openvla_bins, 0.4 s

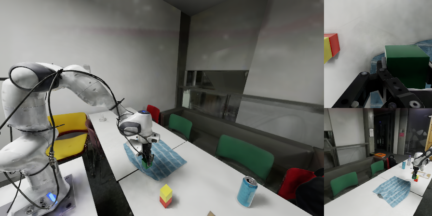R -99 347 688, 0 96 29, -65 -22 72, 50. Camera 708, 3 -95 -31

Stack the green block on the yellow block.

158 135 95 127 128 128 29
